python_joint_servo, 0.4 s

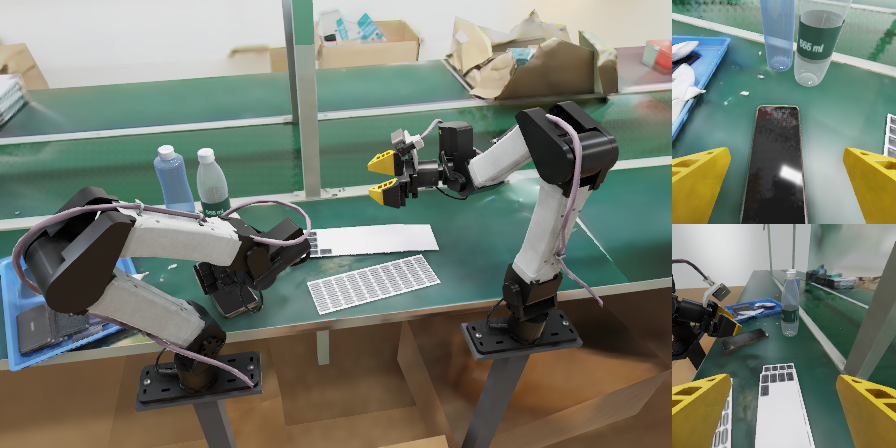R joints 12 91 37 34 -65 -18, 313 -74 180, 19 97 -13, 98 -19 0, 87. L joints -58 61 24 -40 -56 -77, 203 239 93, 77 34 -54, 42 -91 3, 93. Camera -497 141 754, 76 -12 -64, -16 -99 0
right.servo_j([0.217, 1.589, 0.652, 0.593, -1.132, -0.313])
right.gripper.move(0.087)
left.servo_j([-1.012, 1.066, 0.411, -0.706, -0.983, -1.343])
left.gripper.move(0.093)

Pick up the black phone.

right.gripper.move(0.088)
left.servo_j([-1.049, 1.131, 0.295, -0.619, -0.943, -1.403])
left.gripper.move(0.094)
